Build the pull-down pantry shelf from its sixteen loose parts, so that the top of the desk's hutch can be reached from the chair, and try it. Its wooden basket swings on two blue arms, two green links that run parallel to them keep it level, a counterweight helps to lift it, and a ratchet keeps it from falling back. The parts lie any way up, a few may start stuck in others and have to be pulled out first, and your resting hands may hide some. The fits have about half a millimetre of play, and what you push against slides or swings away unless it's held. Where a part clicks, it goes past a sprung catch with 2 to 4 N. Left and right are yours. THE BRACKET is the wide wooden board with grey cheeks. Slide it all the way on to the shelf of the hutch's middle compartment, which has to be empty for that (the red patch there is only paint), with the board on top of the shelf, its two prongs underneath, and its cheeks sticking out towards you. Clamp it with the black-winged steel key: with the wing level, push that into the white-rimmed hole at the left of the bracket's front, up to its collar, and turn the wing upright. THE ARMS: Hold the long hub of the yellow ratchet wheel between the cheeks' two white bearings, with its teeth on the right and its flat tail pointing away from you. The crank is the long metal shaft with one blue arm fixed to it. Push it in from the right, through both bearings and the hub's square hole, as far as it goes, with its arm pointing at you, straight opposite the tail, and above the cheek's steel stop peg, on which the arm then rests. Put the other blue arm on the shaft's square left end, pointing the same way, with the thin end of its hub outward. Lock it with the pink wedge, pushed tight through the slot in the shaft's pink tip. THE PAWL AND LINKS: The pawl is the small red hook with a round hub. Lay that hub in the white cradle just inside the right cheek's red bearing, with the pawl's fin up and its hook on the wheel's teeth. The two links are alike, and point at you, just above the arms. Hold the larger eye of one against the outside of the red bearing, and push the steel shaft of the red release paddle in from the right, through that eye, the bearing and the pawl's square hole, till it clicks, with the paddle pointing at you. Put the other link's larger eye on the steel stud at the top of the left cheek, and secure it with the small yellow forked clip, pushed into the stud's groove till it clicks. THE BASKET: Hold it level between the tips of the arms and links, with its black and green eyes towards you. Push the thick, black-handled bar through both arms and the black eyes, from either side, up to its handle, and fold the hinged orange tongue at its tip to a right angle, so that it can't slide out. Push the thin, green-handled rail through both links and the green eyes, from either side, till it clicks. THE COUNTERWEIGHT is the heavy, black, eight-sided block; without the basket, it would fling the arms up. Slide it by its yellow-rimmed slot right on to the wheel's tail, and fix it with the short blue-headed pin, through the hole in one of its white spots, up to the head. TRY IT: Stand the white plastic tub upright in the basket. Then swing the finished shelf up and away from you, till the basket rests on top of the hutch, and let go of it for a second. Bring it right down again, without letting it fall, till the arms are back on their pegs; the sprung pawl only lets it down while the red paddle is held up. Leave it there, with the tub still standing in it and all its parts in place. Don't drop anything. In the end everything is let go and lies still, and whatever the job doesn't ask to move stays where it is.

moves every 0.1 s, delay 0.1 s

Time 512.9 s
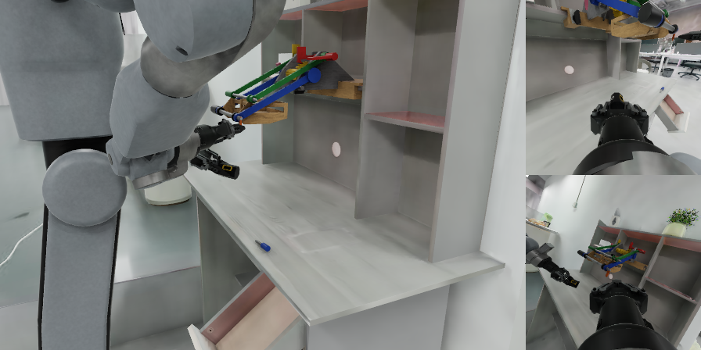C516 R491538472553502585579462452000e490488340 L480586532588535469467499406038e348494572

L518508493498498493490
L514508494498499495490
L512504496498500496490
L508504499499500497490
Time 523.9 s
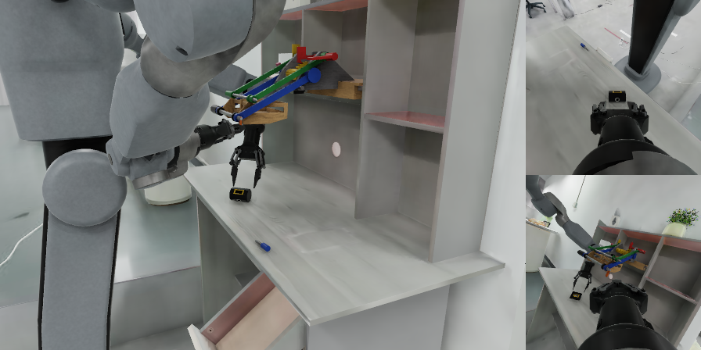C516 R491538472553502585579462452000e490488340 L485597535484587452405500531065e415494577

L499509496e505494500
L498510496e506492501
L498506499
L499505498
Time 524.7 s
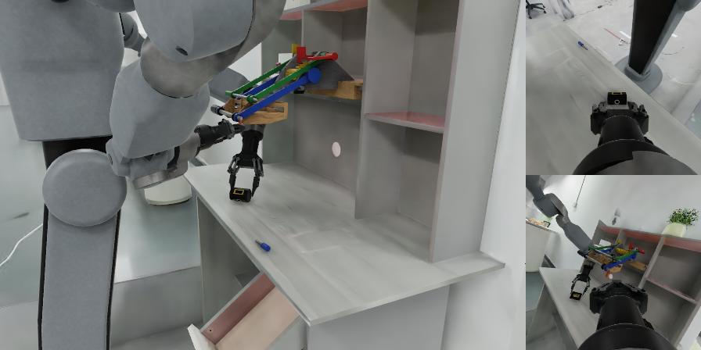C516 R491538472553502585579462452000e490488340 L484603532484586451405500531065e417493577

L500501501500500500460
L500500500500500500460
L500500500500500500460
L500500500500500500460
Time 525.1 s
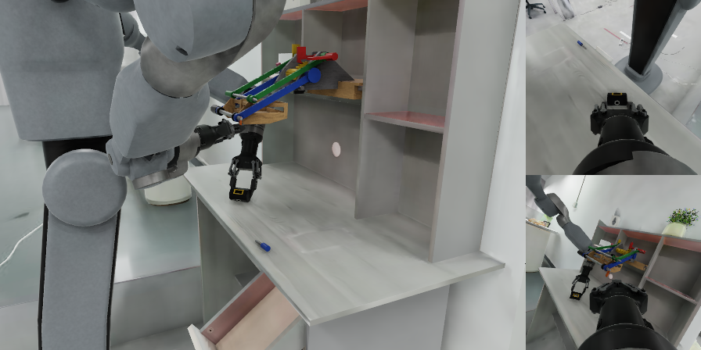C516 R491538472553502585579462452000e490487339 L484603532484586452405500531056e417492577

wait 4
R514496502498495499500 L500490500
R528491504497490498500 L500481500
R536486501498490495500 L503477499
R536486501497490496500 L504476498
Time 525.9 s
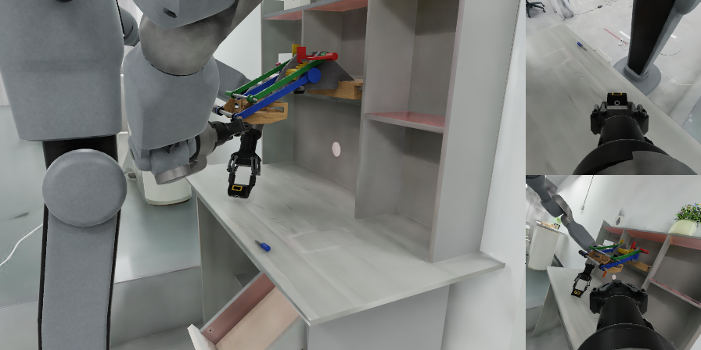C516 R498536473541504591584460464000e487479335 L483598533484586452405499531056e416490578

R538486502495490497500 L503475498
R538482502496490496500 L503475499500501498490
R538481502496491497500e487489490 L503472500500503496490e495480507
R538482501495491499500e490492493 L502468502500504495490e493477508
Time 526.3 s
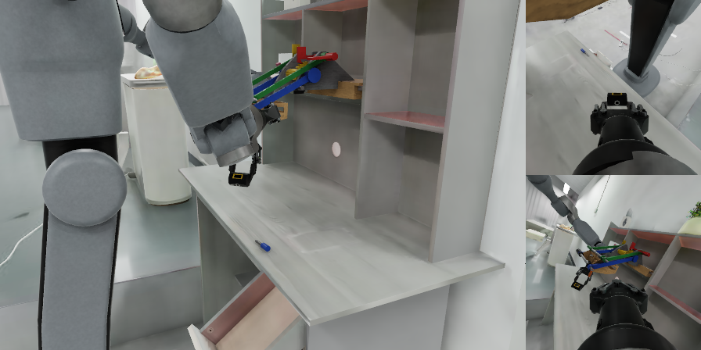C516 R510532475526511596588457481000e483470330 L483589533485587452405501532056e414485580

R539481501495491499500 L503466503500505494490
R527486500497495498500 L501479500500503497490
R527487500497495499500 L502478501500504496490
R528489501494492502500 L503469504501506493490
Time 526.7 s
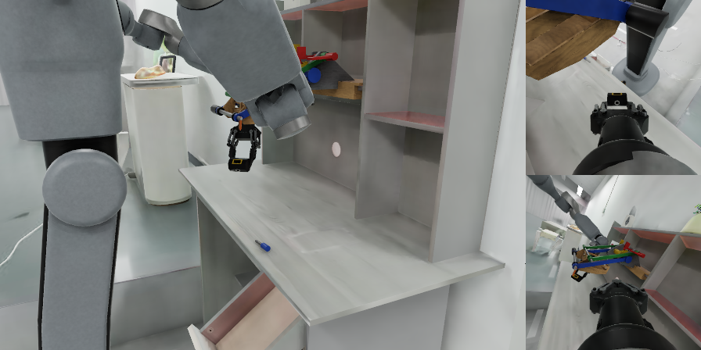C516 R520527475516517597590457492000e482468329 L483580535487588453407506537056e410479583

R540483501494493500500 L506461508501507491490
R527488501496496500500 L505474502500505494490
R527491501496496501500 L503476503501505494490e493482504
R530491501494493504500 L502469506502506493490e489479504
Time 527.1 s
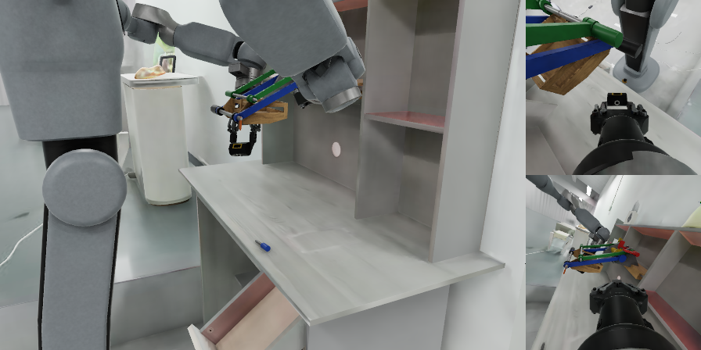C516 R530523475504526597592461507000e487466333 L484568537492589456412514545056e405473585

R540486502493493503500e521500519 L506461509502506491490
R529490501495496501500e514503513 L504475504501505494490
R526492501496497502500 L503476505502505494490
R527494500494494505500 L503469508503506492490
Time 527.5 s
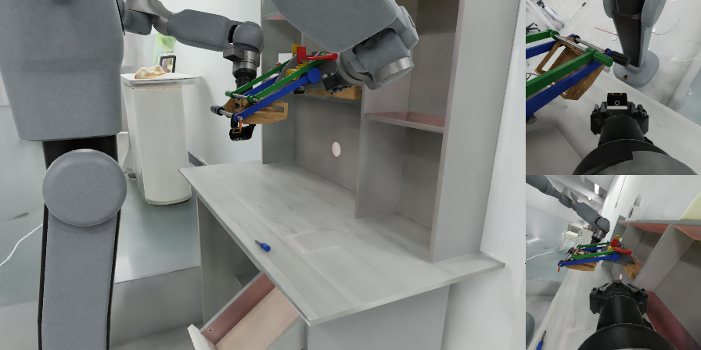C516 R541520475494534594593467518000e494465339 L485557541497591459417520552056e400467586

R536487502493494505500 L506461510503506490490
R528490502496497503500 L504474505502504494490e491486501
R514495501 L503476506502504494490e490486501
R503500499 L502470509503505492490
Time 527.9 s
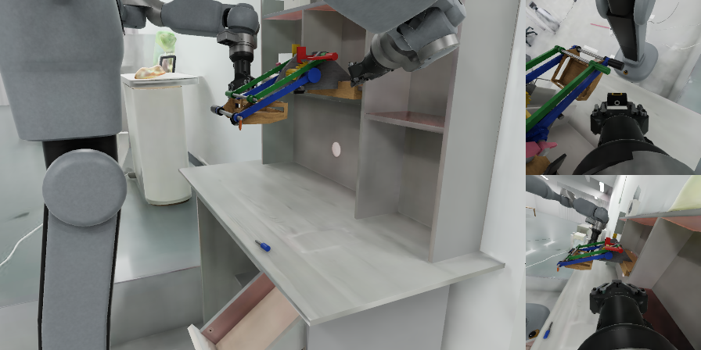C516 R550516476486539591593473525000e500464346 L486545544503593463423526559056e395463587

L504463512504505490490
L503475506503504494490
L504475504503504494490
L504469506504505491490
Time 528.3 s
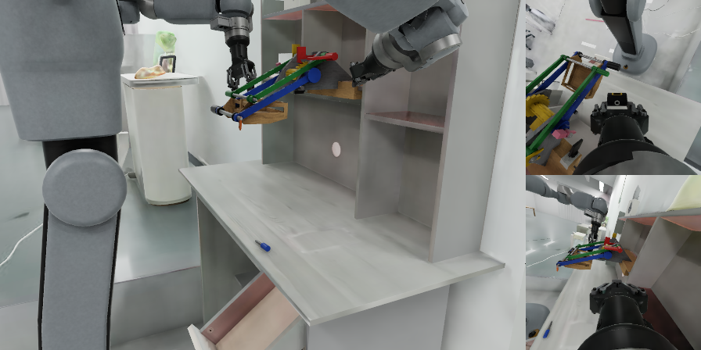C516 R550516476486539591593473525000e500464346 L487535548510594466429530564056e390460587

L506461509505506489490
L504475505504504493490e491489499
L507476499504503493490e495488499
L509470497506504492490
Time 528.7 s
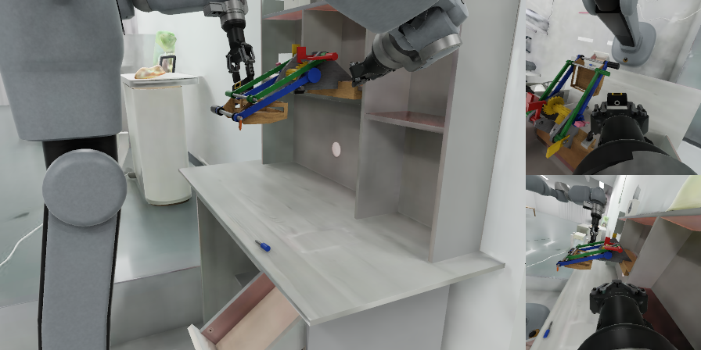C516 R550516476486539591593473525000e500464346 L489524551518594471437534570056e386457587

L512463497507505490490
L515465492508504490490
L518468487508504490490
L519468483508505490490
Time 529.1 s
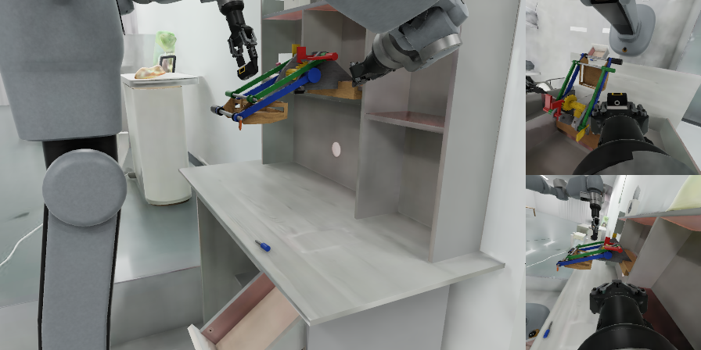C516 R550516476486539591593473525000e500464346 L494511549529594480445533577056e386454587

L521471481508503491490
L522473479508503492490
L522475477508503492490e518477495
L514482487505501494490e509480495
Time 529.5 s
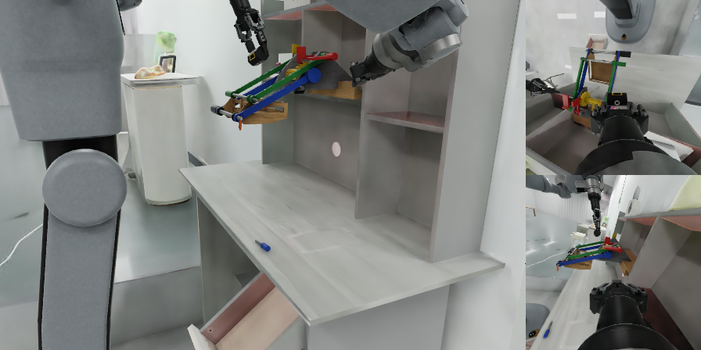C516 R550516476486539591593473525000e500464346 L502500542539592490452529583056e392449586

L514484488506501495490
L521482486508501494490
L525476478509503493490
L515483488506501496490e513479492
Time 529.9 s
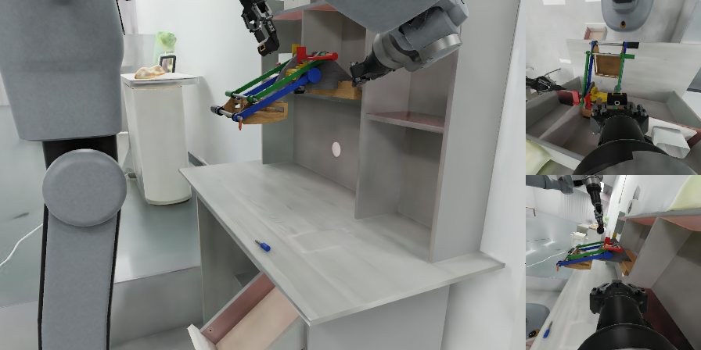C516 R550516476486539591593473525000e500464346 L511493535547588499457523587056e400441583

L520488495506500496490e514478490
L531489499509500494490
L534489495509501494490
L534494500508500496490
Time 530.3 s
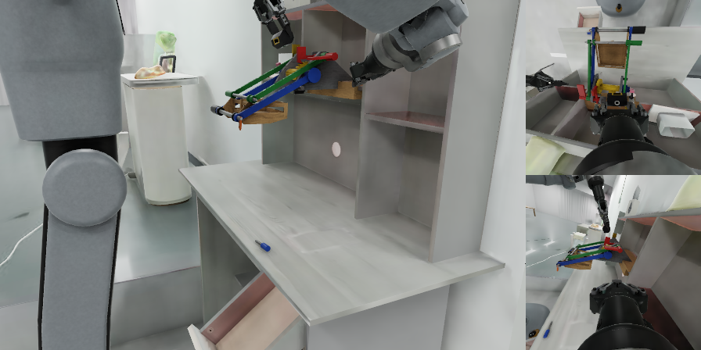C516 R550516476486539591593473525000e500464346 L520489533551585507459517590056e408434579

L536499506508499497490e525486486
L537501508508499496490e524487485
L523497507505499497490
L522501506504499498490
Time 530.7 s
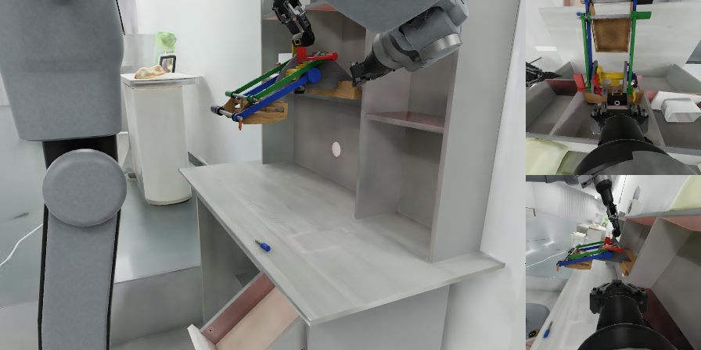C516 R550516476486539591593473525000e500464346 L534490534555581517460508591056e419430573

L530505507506499498490
L529507505506499498490
L521508506504499498490
L515511506e510498493
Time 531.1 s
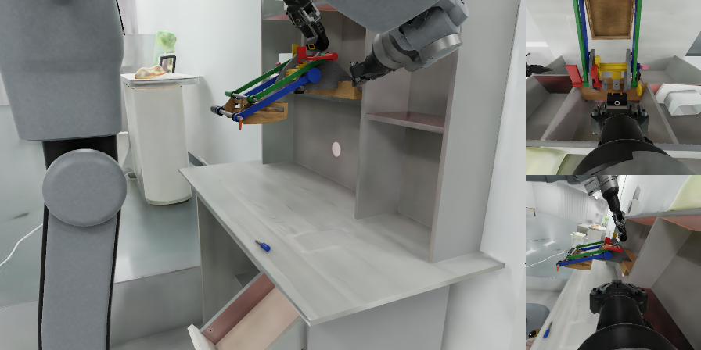C516 R550516476486539591593473525000e500464346 L543493536557579523460502591056e425429570

L512511505e508498494
L508503504
L507501503
L506504502
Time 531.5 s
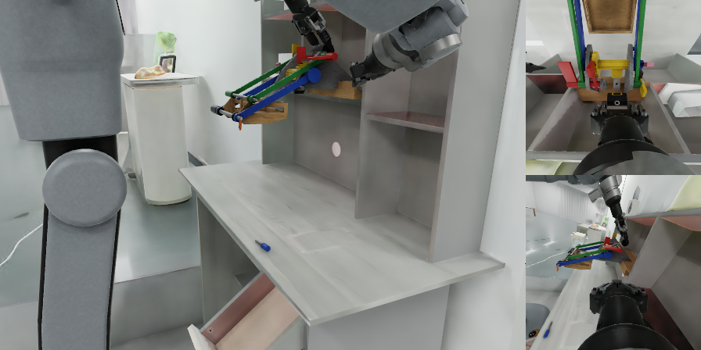C516 R550516476486539591593473525000e500464346 L546497537557579524459502591056e428430569

L505504502
L505503502
L505502502
L505502502
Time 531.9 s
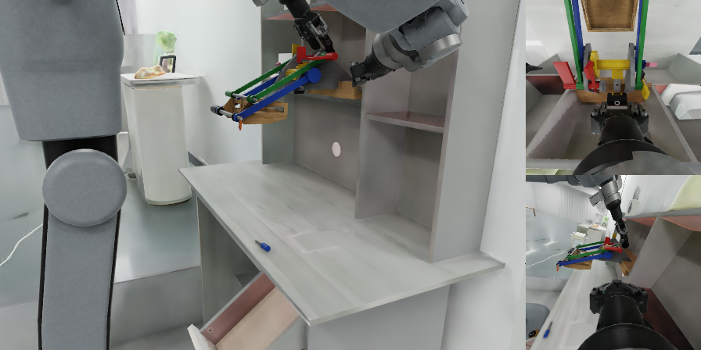C516 R550516476486539591593473525000e500464346 L547500538557579524459501591056e429431569

L505502502
L505501502
L504498502
L503496501
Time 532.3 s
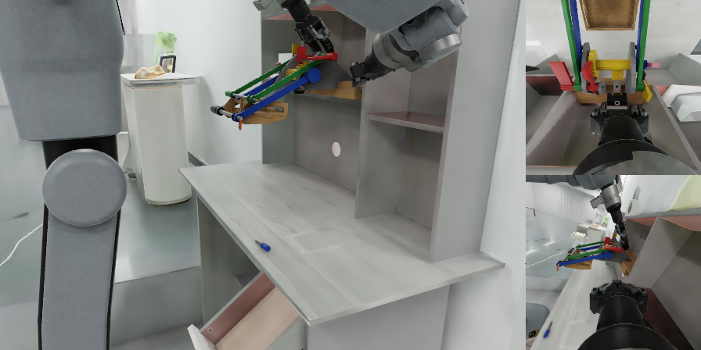C516 R550516476486539591593473525000e500464346 L548502538556579524459501591056e429432569

L502496500
L502496500
L502496500
L503496500
L503496500
L502496501
L502496501
L502496501
L502496501
L502496501
L502496501
L501497501
L501498500
hold
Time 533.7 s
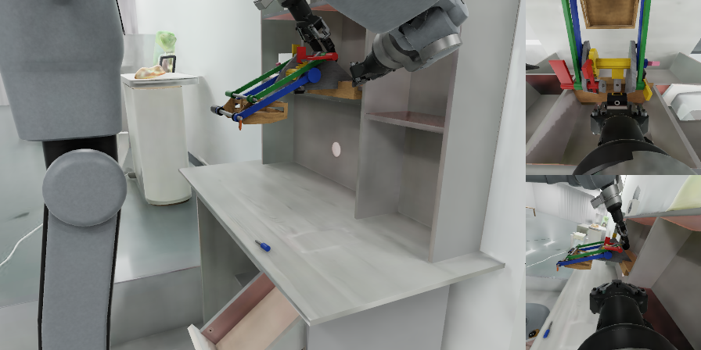C516 R550516476486539591593473525000e500464346 L549501538557579524459502591056e430431568

hold
L500498500501500499490
L500497500502500498490
L498499499
L496502499
